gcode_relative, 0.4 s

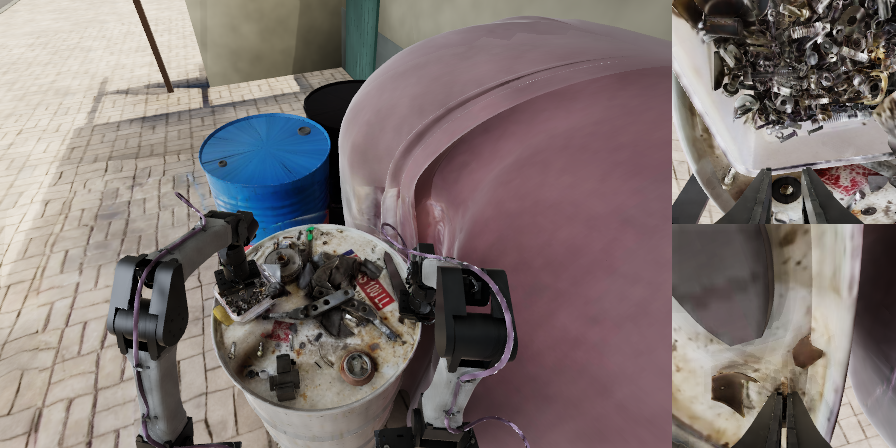R 288 -289 23, 7 0 -100, -20 -98 -2, 2. L 347 161 93, -11 5 -99, 38 -92 -9, 15. Camera -128 -63 834, 70 -4 -72, -7 -100 -2

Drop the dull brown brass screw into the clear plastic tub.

T1 G91 G1 X0.0 Y0.0 Z0.0 A0.0 B0.0 C0.0 S0.0
T2 G91 G1 X-57.9 Y4.1 Z0.1 A0.0 B-1.5 C-4.0 S10.4
